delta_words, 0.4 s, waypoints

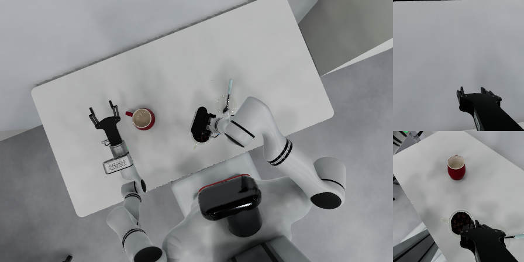R 35 1210 76, -28 96 9, 32 0 95, 8. L -330 1048 124, -33 -27 91, 92 12 37, 62. Camera 1301, 0 100 4, 100 0 0

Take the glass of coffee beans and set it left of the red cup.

R left 30 up 94 away 41 tipleft 1 close 8 L right 73 down 35 away 6 tipnear 27 cw 9 tipleft 2
